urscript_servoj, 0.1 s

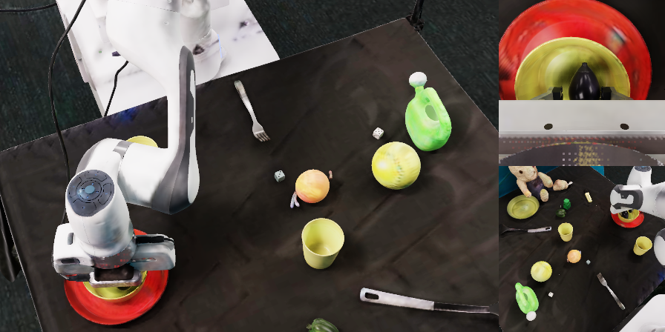R joints -19 28 -14 -105 10 133 28, 550 -339 42, 0 -1 -100, 35 94 -1, 45. Camera 1083 -324 1126, -50 22 -84, 40 91 0
servoj([-0.3248, 0.4807, -0.2483, -1.8330, 0.1679, 2.3255, 0.4893])
rq_move(110)

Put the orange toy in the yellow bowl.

servoj([-0.3199, 0.4587, -0.2527, -1.8349, 0.1593, 2.3028, 0.4963])
rq_move(111)
